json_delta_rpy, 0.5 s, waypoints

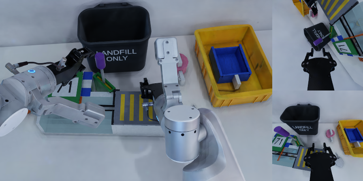R 596 -86 119, 80 8 -60, 9 -100 -1, 40. L 608 83 202, 72 -42 -56, -28 55 -78, 38. Camera 203 -19 744, 51 -2 -86, -4 -100 0

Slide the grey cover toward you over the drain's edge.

{"right": {"position": {"x": 8.9, "y": 19.6, "z": -2.0}, "rotation": {"roll": -0.8, "pitch": 7.8, "yaw": -3.3}, "grip": 0.57}, "left": {"position": {"x": 5.6, "y": -10.3, "z": 14.0}, "rotation": {"roll": 17.3, "pitch": 0.4, "yaw": -13.4}}}
